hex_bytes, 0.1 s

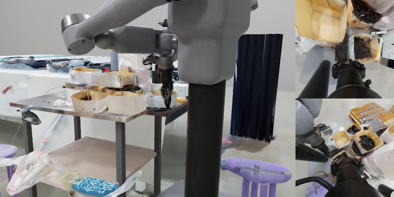R 45 127 1279, -37 88 -29, -62 0 79, 18. L 93 271 1172, 10 96 28, 32 -30 90, 17. Camera 285, 0 20 98, 100 0 0

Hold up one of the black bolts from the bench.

800800800800800800CE98028037FC800800800CFA
